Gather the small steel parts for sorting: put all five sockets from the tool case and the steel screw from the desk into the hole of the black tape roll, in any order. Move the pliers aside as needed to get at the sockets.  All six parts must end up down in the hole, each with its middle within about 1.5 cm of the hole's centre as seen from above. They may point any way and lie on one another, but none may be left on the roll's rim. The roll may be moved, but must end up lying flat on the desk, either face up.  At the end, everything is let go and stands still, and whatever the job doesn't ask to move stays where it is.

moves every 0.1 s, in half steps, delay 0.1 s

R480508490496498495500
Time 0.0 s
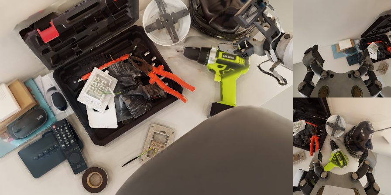C579 R556704334441559555568501573121e611692227 L395665261475558578595500531121e439677157

R458514481490496489500
R423520468487492483488
R402524460484490476488
R385526450480488476484e485514585
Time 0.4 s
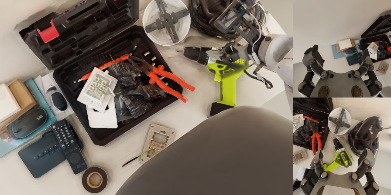C579 R549709330446568549567500574117e610693231 L395665261475558578595500531121e439677157

R380524451480486476490e476512603
R386538452480484471486
R387544455482486472490
R409554464485486472488
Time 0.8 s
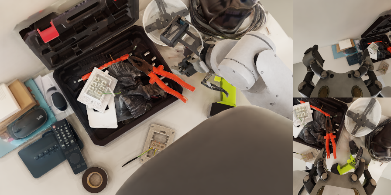C579 R522718317458586530562503579095e605694254 L395665261475558578595500531121e439677157

R439564481489486469492e475438657
R456552491492492479493e462462594
R473536502498494485500
R486516500497498493500
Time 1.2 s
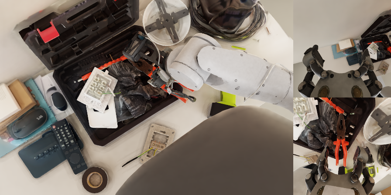C579 R510729312471594519557501582084e603686280 L395665261475558578595500531121e439677157

R492504497
hold
Re502494508
Re502494508
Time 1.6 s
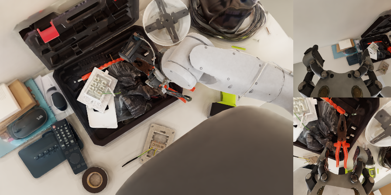C579 R508731312474595518556500583083e600685282 L395665261475558578595500531121e439677157

hold
hold
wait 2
R497510501
R497522501
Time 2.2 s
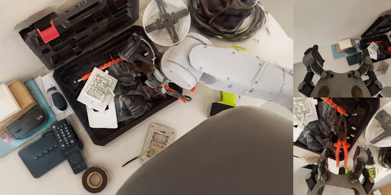C579 R508731312474595518556500583083e600685283 L395665261475558578595500531121e439677157

R498534499e507490511
R499540494e508488514
R505530503
R502518501
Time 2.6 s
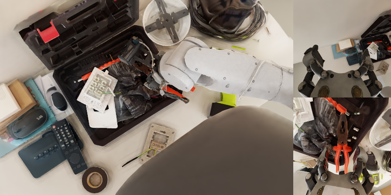C579 R508737312473595518556500583083e601684284 L395665261475558578595500531121e439677157

R501512498
R500512496e506484518
R500510496500500500460e505480522
R504504505501500498460
